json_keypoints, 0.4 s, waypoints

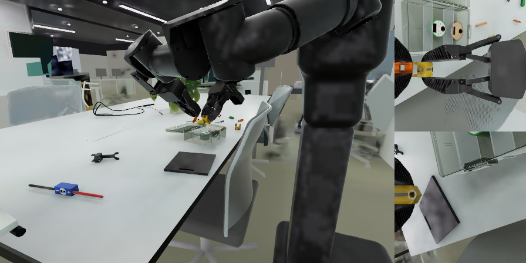R 367 72 121, 17 69 -71, -89 42 19, 24. L 398 120 145, -42 -59 -68, -89 43 18, 14. Camera 89 833 297, 38 -89 -28, -92 -39 -1
{"right": {"points": [346.2, -10.5, 206.2, 386.1, 62.7, 117.1, 347.2, 80.9, 125.5]}, "left": {"points": [448.7, 191.8, 227.2, 383.0, 127.6, 148.1, 413.0, 113.2, 142.1]}}

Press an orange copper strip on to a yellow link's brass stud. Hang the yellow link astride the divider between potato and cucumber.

{"right": {"points": [347.0, -11.1, 205.6, 382.0, 64.1, 117.4, 353.8, 77.5, 123.4]}, "left": {"points": [444.4, 185.6, 226.9, 385.0, 118.4, 146.5, 402.7, 109.9, 142.9]}}
